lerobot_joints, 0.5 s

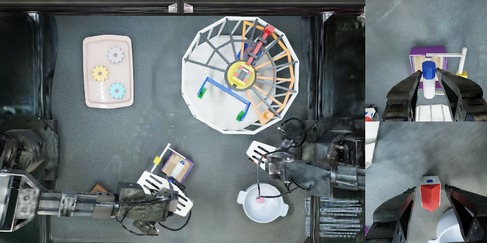R joints 3 -9 54 0 45 125, -22 -250 37, 0 -3 -100, -52 -86 2, 43. L joints -12 21 3 0 63 111, -85 29 75, 0 -3 -100, 56 83 -2, 21. Camera 113 0 897, -3 -1 -100, 0 -100 1
{"right_j1.pos": 3.0, "right_j2.pos": -9.2, "right_j3.pos": 54.2, "right_j4.pos": 0.5, "right_j5.pos": 45.4, "right_j6.pos": 125.0, "right_grip.pos": 69, "left_j1.pos": -11.9, "left_j2.pos": 21.3, "left_j3.pos": 3.3, "left_j4.pos": 0.4, "left_j5.pos": 63.1, "left_j6.pos": 111.1, "left_grip.pos": 35}

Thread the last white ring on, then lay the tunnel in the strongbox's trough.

{"right_j1.pos": 3.0, "right_j2.pos": -9.2, "right_j3.pos": 54.2, "right_j4.pos": 0.5, "right_j5.pos": 45.4, "right_j6.pos": 125.1, "right_grip.pos": 70, "left_j1.pos": -11.9, "left_j2.pos": 23.6, "left_j3.pos": 3.5, "left_j4.pos": 0.5, "left_j5.pos": 62.2, "left_j6.pos": 110.3, "left_grip.pos": 0}
